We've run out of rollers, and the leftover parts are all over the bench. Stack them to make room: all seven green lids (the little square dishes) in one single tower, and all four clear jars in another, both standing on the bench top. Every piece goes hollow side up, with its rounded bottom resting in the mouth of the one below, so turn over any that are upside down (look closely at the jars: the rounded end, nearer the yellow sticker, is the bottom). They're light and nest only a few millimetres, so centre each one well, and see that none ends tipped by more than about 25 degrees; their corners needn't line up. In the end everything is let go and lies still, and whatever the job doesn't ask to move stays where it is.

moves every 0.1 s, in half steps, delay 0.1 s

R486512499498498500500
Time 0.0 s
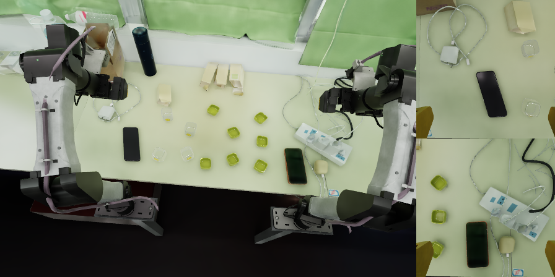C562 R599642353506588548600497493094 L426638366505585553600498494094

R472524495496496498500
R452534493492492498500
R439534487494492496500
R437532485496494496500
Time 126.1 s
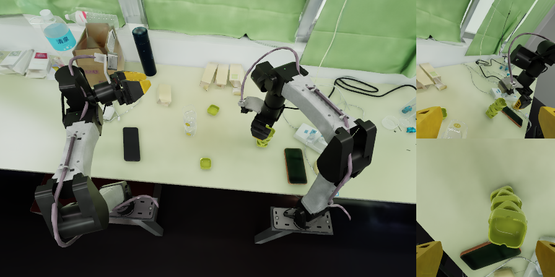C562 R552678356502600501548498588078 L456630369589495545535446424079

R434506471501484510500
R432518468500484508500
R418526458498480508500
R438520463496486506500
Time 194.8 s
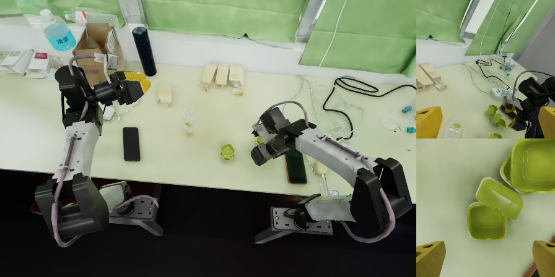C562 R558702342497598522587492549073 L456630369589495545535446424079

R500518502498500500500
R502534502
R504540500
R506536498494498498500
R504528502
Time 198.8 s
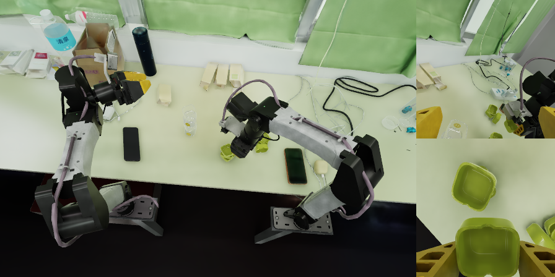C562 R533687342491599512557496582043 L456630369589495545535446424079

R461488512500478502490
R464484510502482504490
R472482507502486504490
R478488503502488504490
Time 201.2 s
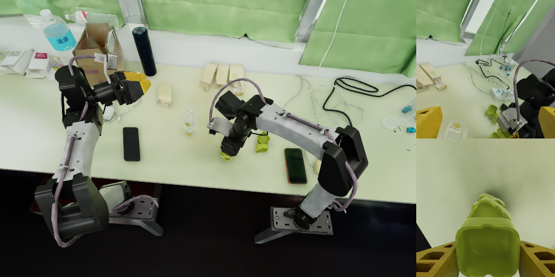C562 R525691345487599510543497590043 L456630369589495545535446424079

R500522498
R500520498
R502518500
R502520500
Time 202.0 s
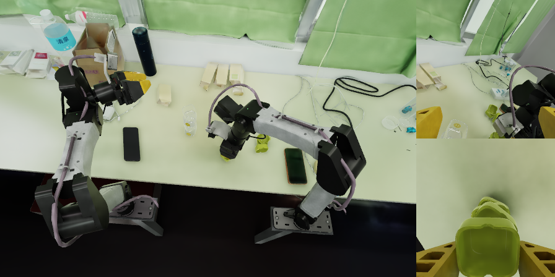C562 R524695344487599510542497591043 L456630369589495545535446424079

R502504500
hold
hold
R500502502500502498536
R500502502500502498536
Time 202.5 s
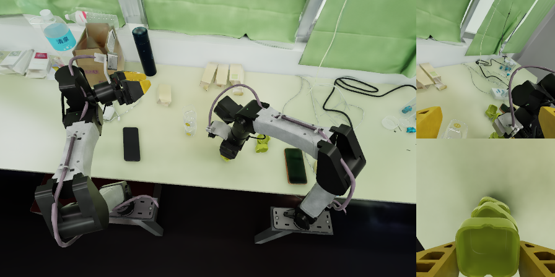C562 R524696344487599509544497590050 L456630369589495545535446424079

R500500502500500498521
hold
R500496502
R500496502
R500480502
R500462502
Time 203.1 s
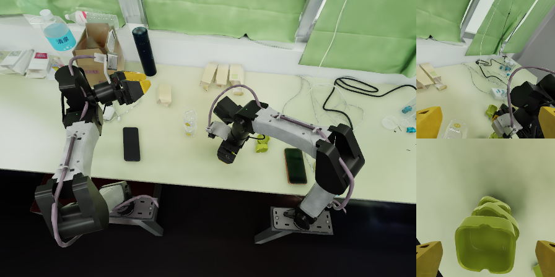C562 R525696344489599508545498589078 L456630369589495545535446424079

R494438508
R489422513506500506500
R503430512513510511500
R517444511519522515500
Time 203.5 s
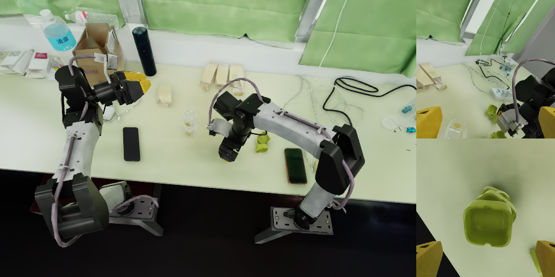C562 R526690343491599506545498589078 L456630369589495545535446424079

R538462506523534517500
R556480501525542517500
R568500498523548515500
R572510502521550513500
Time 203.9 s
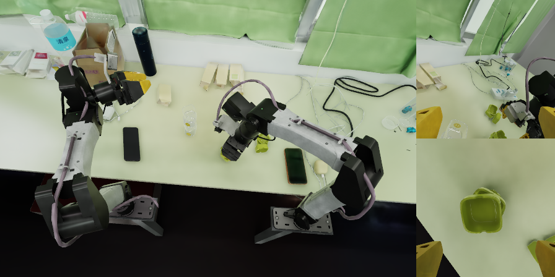C562 R529686342484597519556493582078 L456630369589495545535446424079

R572514502521552513500
R570514504523552515500
R570516504523552515494
R570518506523552515494
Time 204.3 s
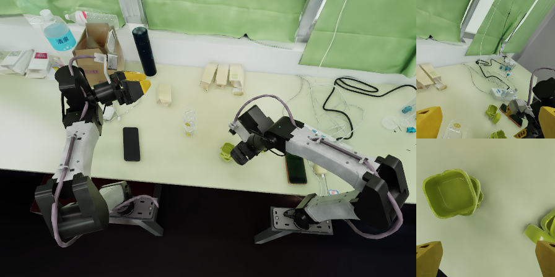C562 R537690342483593533574490566077 L456630369589495545535446424079

R570520506523552515494
R570522506523552515500
R569524508523552515500
R567524511521552513500
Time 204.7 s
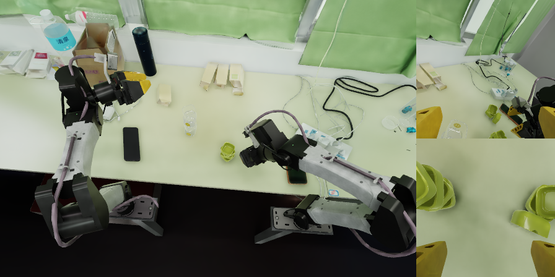C562 R546695341485587547588490546070 L456630369589495545535446424079

R553516509517540509500
R547514512515536509500
R541512514517532509500
R541512512514530507500
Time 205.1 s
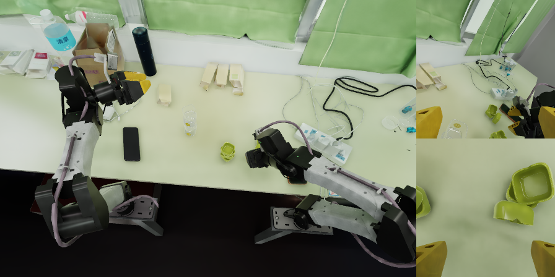C562 R551699342490582556596492528070 L456630369589495545535446424079

R536510508512528505500
R528504509510522505500
R525504511510518505500
R521504513510516505500
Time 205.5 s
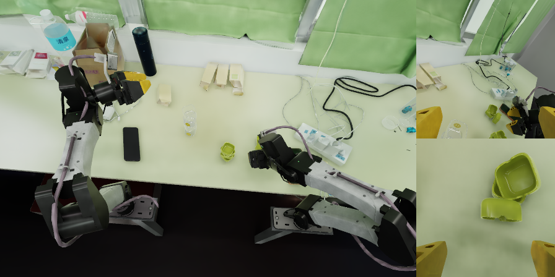C562 R554702343494580560598494518070 L456630369589495545535446424079

R521508513510516503500
R521510513508516504500
R523512511506516502500
R520510507504514500500
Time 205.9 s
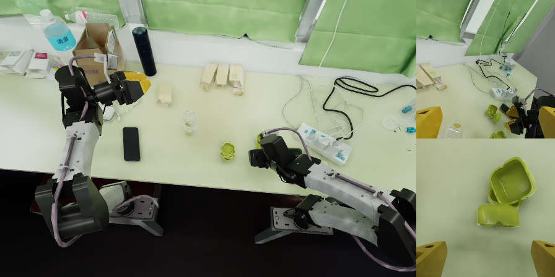C562 R555703345494577564599496513070 L456630369589495545535446424079

R518506505504510498500
R516502505504508498500
R514502503502506498500
R514504503502506500500
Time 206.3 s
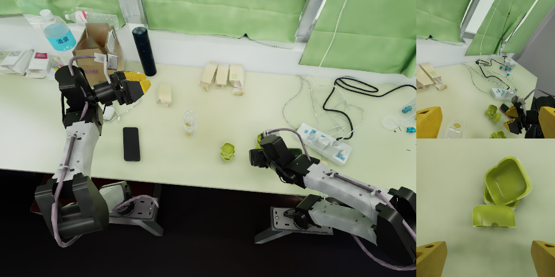C562 R556704345496577564599496511070 L456630369589495545535446424079

R512502503
R508500502
R502498502
hold
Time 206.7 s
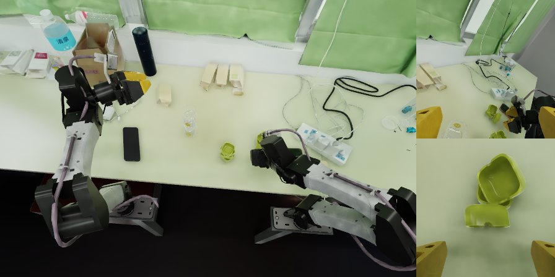C562 R557704345498577564600495509070 L456630369589495545535446424079

hold
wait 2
R499510514
R497522524
R497532520
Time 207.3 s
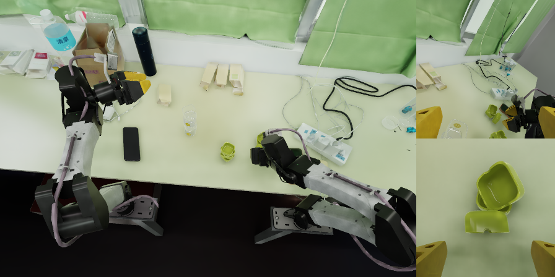C562 R557704348498574567600498506070 L456630369589495545535446424079

R497538512492496494500
R495532510494494494500
R493528510494494496500
R494526506494492496500
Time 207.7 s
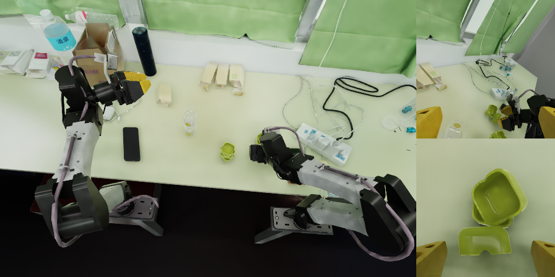C562 R557708352499574567600497504070 L456630369589495545535446424079

R494524504494492496500
R494524504494492496500
R494526504494492496500
R494524502494492496500
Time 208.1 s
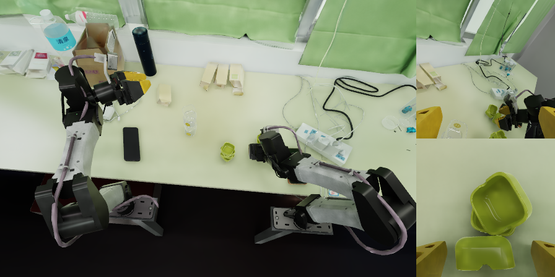C562 R557710354499574567600498504070 L456630369589495545535446424079

R494520498494492494500
R494516496494492496500
R494512496494492496500
R494510496496492496500
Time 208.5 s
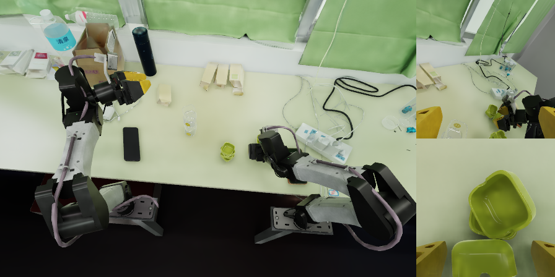C562 R557711354500575567600497504070 L456630369589495545535446424079

R494510496496494496500
R494510496496494498500
R494508496496494498500
R494504498
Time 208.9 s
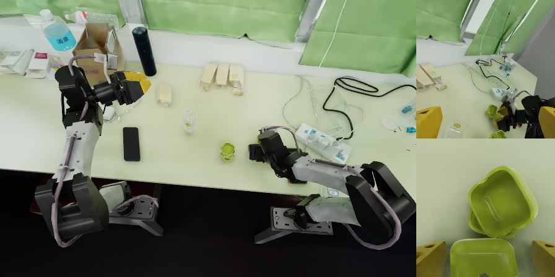C562 R557712354500575566600496505070 L456630369589495545535446424079

R496502498
hold
hold
hold
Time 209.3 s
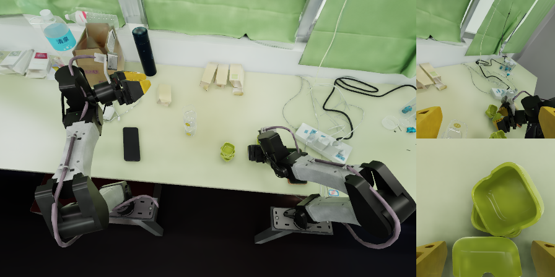C562 R556713354499576565600496507070 L456630369589495545535446424079

R498498500500500500466
R500498502500500500466
R500498502500500500484
R500498502500500500491
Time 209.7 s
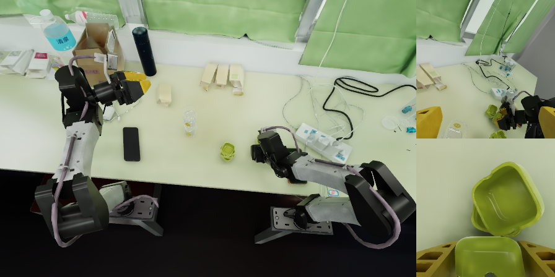C562 R556713354499576565600496507046 L456630369589495545535446424079

R498498502500500500491
R498498500500500500491
R499490486
R503480474
R502474466490510505490
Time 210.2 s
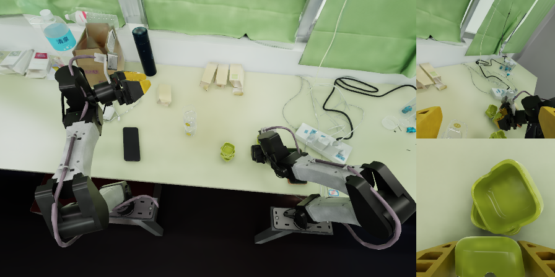C562 R557713352499577564600495508046 L456630369589495545535446424079

R500470470483520511490
R495462480479528517490
R487456485477532523490
R483454487477534525490
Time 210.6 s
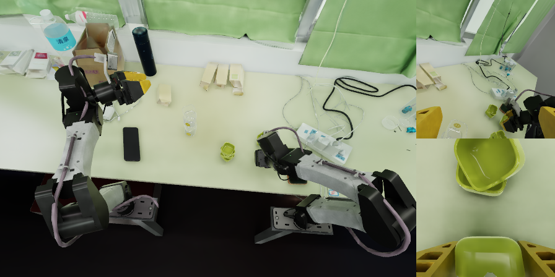C562 R560711344506587550600492502046 L456630369589495545535446424079

R483458487475534527490
R485464483473534525490
R489472481469536524490
R491476478467536522490
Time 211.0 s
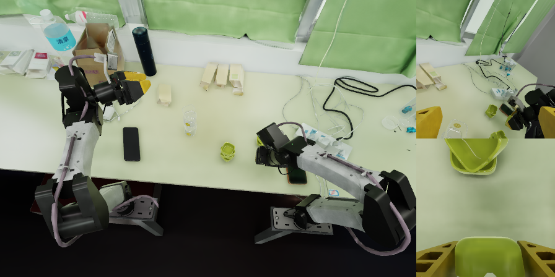C562 R559706338506594532599498488046 L456630369589495545535446424079

R491478478467536522490
R491482476467536522490
R489486475467536522490
R489494475465534520490
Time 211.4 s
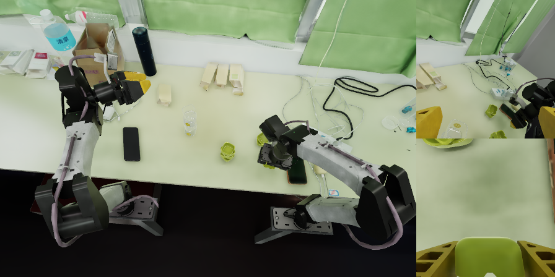C562 R559703333503599511596500472046 L456630369589495545535446424079

R489502475465534520490
R489512481465534518490
R489516485465532518490
R488510495477524515490
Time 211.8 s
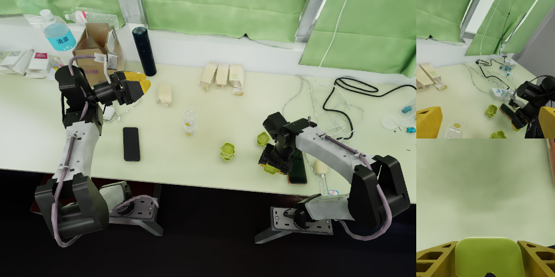C562 R559704328497600491590498457046 L456630369589495545535446424079

R486508499481522513490
R488506503481520511490
R492510502478522509490
R492508502484518509490
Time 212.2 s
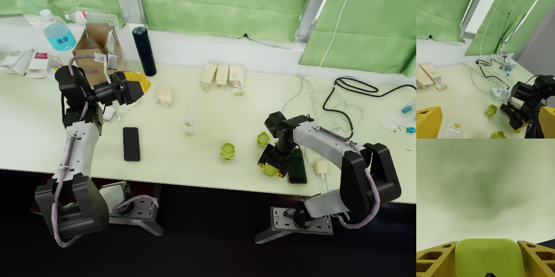C562 R558707327491597478586496448046 L456630369589495545535446424079

R490506505490514509490
R492508506496510506490
R494512506498508504490
R496508504498508502490
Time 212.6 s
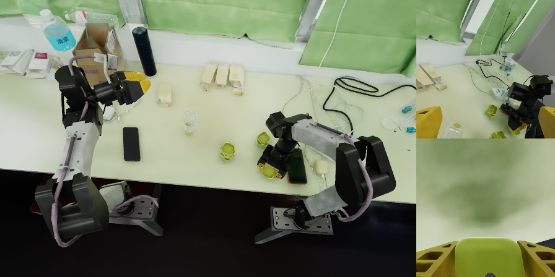C562 R558708326488595473583495445046 L456630369589495545535446424079

R498506502498506502490
R498504500498506500490
R498504500498506500490
R498504500498506500490
R498502500498506502490
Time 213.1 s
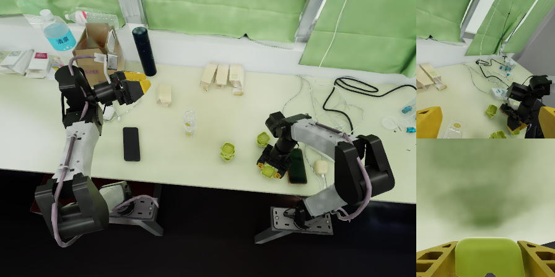C562 R558709327487595472583495444046 L456630369589495545535446424079

hold
hold
hold
hold
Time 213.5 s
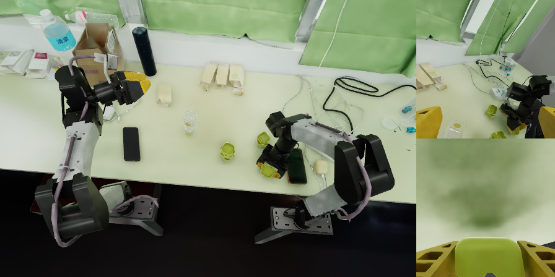C562 R557709327486595472582496443046 L456630369589495545535446424079

hold
R502502498500500498535
R502502498500500498535
R502502498500500498520
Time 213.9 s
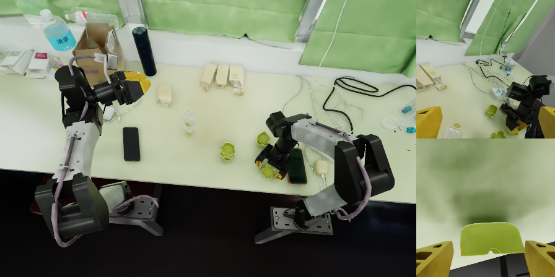C562 R557709327485595472581496442069 L456630369589495545535446424079

hold
hold
hold
R502486498
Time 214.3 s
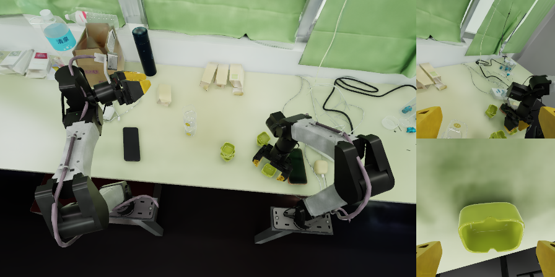C562 R557709327485595472581495442079 L456630369589495545535446424079

R502470500
R500448504
R497426516508498502500
R493422528522498497500
R496428530534498490500
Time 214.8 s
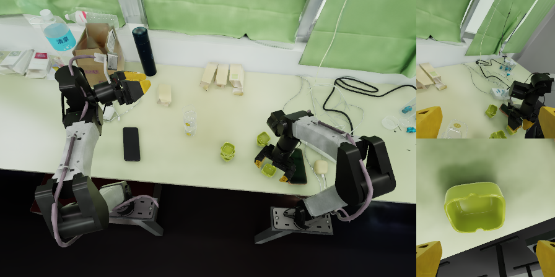C562 R558703325487594468581491442079 L456630369589495545535446424079

R499456528537498484490
R505476526537500480490
R509490524533502480495
R511500515527502483500
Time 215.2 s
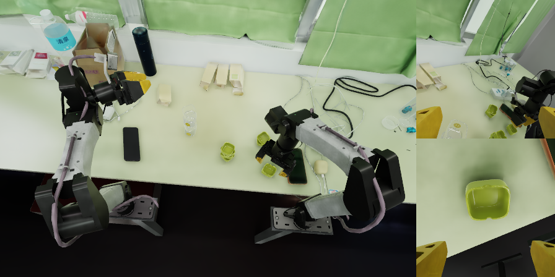C562 R557699328494598483582495442070 L456630369589495545535446424079

R510506507519502485500
R508508504517502485500
R506504504513502489500
R506496504512500493500
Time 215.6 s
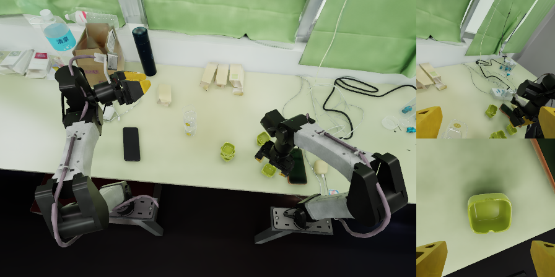C562 R558702329501600491581494441070 L456630369589495545535446424079

R504492506510500495500
R502490504508498498500
R500490504506498500500
R500492502506498500500
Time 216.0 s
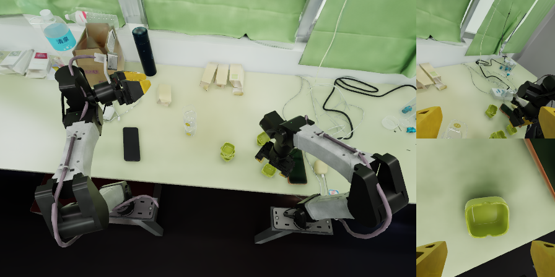C562 R559702329503600493580493441070 L456630369589495545535446424079

R500492502
R500496502
hold
hold
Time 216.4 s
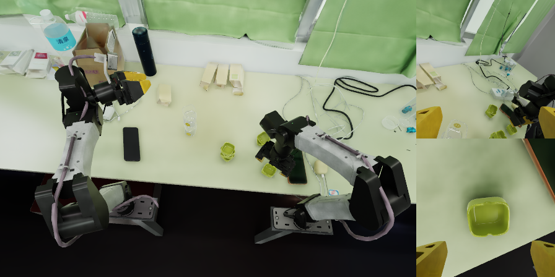C562 R559701329503600495581494441070 L456630369589495545535446424079

hold
R502520502500496500500
R504536502500492500500
R508546500498488500500
R508534496496490498500
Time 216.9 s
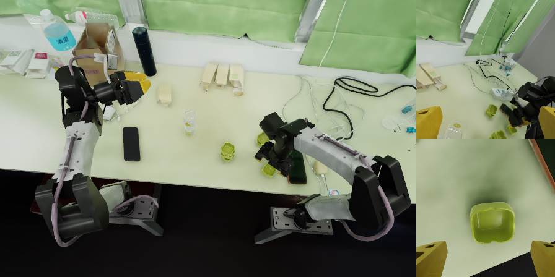C562 R559704330502600498581497442070 L456630369589495545535446424079

R508532496494490496500
R508530498494492496500
R508532498494492496500
R510530497494492498500
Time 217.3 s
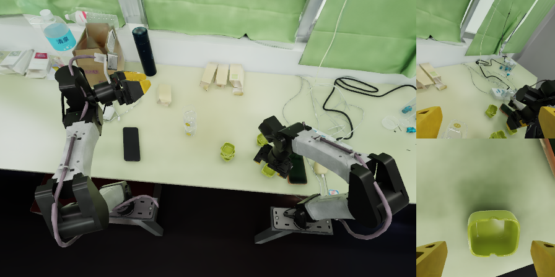C562 R559708330502600498584497445070 L456630369589495545535446424079

R510526497494494498500
R510526497494494498500
R508526498494496498500
R508526496494498498500
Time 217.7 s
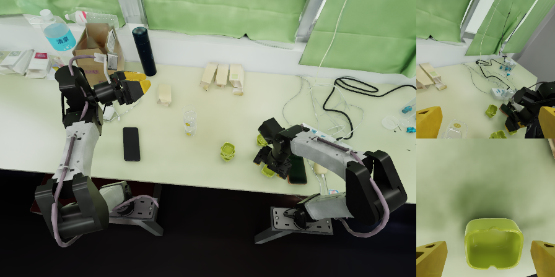C562 R559711330502600498585497447070 L456630369589495545535446424079

R508520496494498498500
R508514496494498498500
R506510498
R506510498
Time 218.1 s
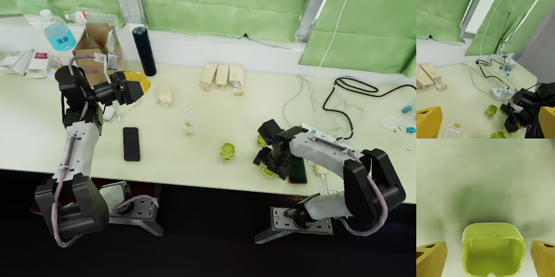C562 R559713330503600498585497448070 L456630369589495545535446424079

R506510498
R506510498
R506508498
R502504498
hold
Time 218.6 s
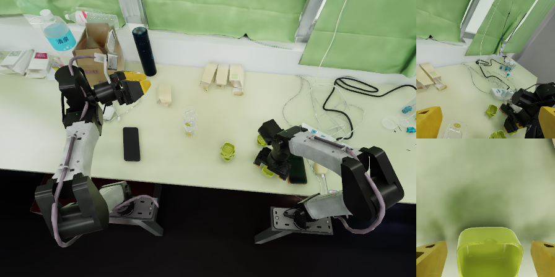C562 R560714330503600496585495448070 L456630369589495545535446424079

hold
hold
hold
R500500500500502500467
R500500500500502500467
